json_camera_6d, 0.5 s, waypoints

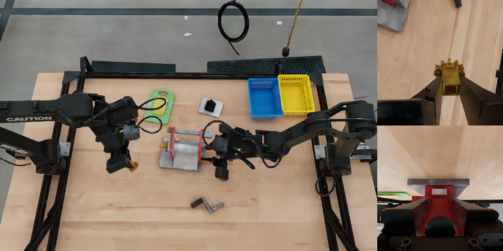R 54 96 1036, -80 15 58, -12 91 -40, 32. L -172 110 900, 37 71 60, 18 57 -80, 16. Camera 1028, -1 -41 -91
{"right": {"position": [0.054, 0.096, 1.036], "rotation": [0.584, 0.392, 0.711, -0.118, 0.907, -0.404], "gripper": 0.032}, "left": {"position": [-0.172, 0.110, 0.900], "rotation": [0.912, -0.402, -0.078, 0.184, 0.573, -0.798], "gripper": 0.016}}

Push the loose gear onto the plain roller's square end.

{"right": {"position": [0.055, 0.096, 1.036], "rotation": [0.579, 0.394, 0.714, -0.119, 0.907, -0.404], "gripper": 0.032}, "left": {"position": [-0.217, 0.079, 0.907], "rotation": [0.740, -0.521, -0.426, 0.001, 0.633, -0.774], "gripper": 0.000}}
